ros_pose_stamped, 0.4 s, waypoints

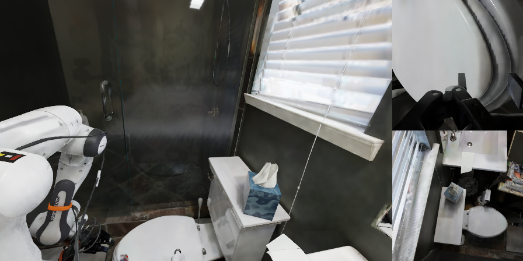R 335 15 -324, 17 -75 -64, -15 62 -77, 50. Camera -182 -355 558, 93 -2 -38, 1 -100 8
pose: {position: {x: 0.3347, y: 0.0150, z: -0.3245}, orientation: {x: -0.102, y: 0.898, z: -0.425, w: 0.046}}
gripper: {position: 0.0497}

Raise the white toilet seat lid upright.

pose: {position: {x: 0.3401, y: -0.0048, z: -0.3410}, orientation: {x: -0.103, y: 0.899, z: -0.423, w: 0.046}}
gripper: {position: 0.0501}
